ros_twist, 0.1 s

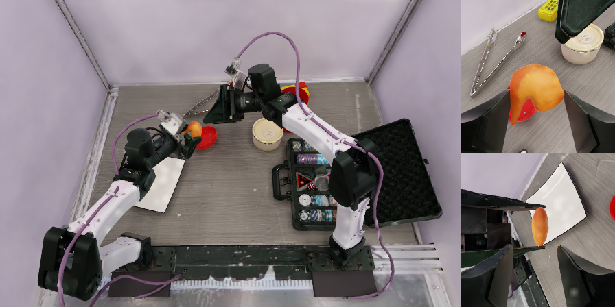R 359 79 273, 18 92 -34, 53 -38 -76, 48. L 337 143 233, 74 -67 -13, -68 -73 -11, 56. Camera -167 5 971, 50 2 -87, 0 -100 -3

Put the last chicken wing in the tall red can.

right_twist: {linear: {x: 0.006, y: 0.002, z: -0.010}, angular: {x: 0.00, y: 0.00, z: 0.00}}
right_gripper: {position: 0.048}
left_twist: {linear: {x: 0.005, y: 0.001, z: -0.005}, angular: {x: -0.02, y: 0.02, z: 0.00}}
left_gripper: {position: 0.016}
